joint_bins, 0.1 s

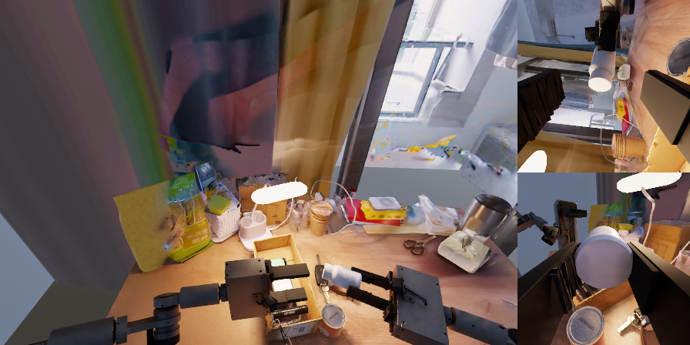R joints 87 -93 -65 -88 109 73 -101, 435 -215 174, 41 91 0, 91 -41 1, 39. L joints 55 91 -38 -69 17 -22 42, 436 -96 173, 11 -99 3, -9 -4 -100, 72. Base. Camera 123 2 688, 82 0 -57, 0 -100 0

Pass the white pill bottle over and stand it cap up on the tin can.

128 128 128 128 128 128 128 103 123 128 130 133 128 126 127 254 128 128 128
